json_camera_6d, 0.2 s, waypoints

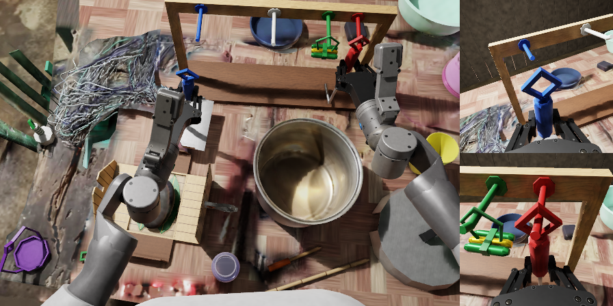R 257 -191 863, -10 -76 65, 99 -10 4, 22. L -83 -129 806, 26 -82 51, 96 29 -2, 23. Camera 967, 0 -35 -94
{"right": {"position": [0.257, -0.191, 0.863], "rotation": [-0.032, -0.647, -0.761, 0.994, -0.099, 0.042], "gripper": 0.022}, "left": {"position": [-0.083, -0.129, 0.806], "rotation": [0.129, -0.489, -0.863, 0.957, 0.289, -0.021], "gripper": 0.023}}

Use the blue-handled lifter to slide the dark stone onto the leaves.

{"right": {"position": [0.257, -0.194, 0.872], "rotation": [-0.031, -0.646, -0.762, 0.994, -0.099, 0.043], "gripper": 0.000}, "left": {"position": [-0.064, -0.165, 0.828], "rotation": [0.041, -0.567, -0.823, 0.973, 0.210, -0.096], "gripper": 0.000}}
